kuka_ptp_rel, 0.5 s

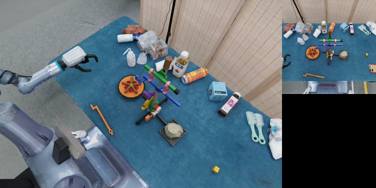R joints 5 -70 20 -62 -103 40 16, 309 -534 24, 0 25 -97, 100 -1 0, 88, tips -12 80 136, -21 152 144, -24 79 88, -41 80 80, -57 82 66. L joints 5 -76 -25 -99 99 67 15, 356 330 170, 47 -46 -76, 84 -2 54, 51, tips 2 91 129, 19 133 151, 19 78 80, 37 82 73, 54 83 64. Camera 181 -221 850, 32 34 -89, 73 -68 0

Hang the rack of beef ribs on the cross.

R: PTP_REL {A1 1.22, A2 -1.73, A3 -0.89, A4 2.71, A5 -1.01, A6 0.28, A7 1.65}
R: GRIP(77.4)
R: SET_index({index_x -0.2, index_y -2.4, index_z 0.4})
L: GRIP(49.9)
